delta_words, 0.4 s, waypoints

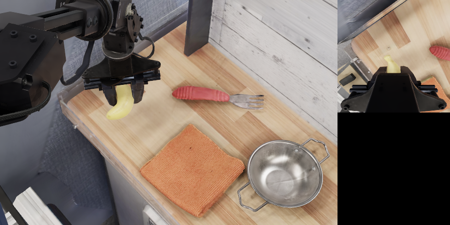R -61 546 389, 0 100 -1, 98 0 17, 21. Camera 605, 0 84 55, 100 0 0

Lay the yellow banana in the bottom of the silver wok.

R right 144 up 11 near 73 tipaway 1 cw 29 tipright 1 close 21
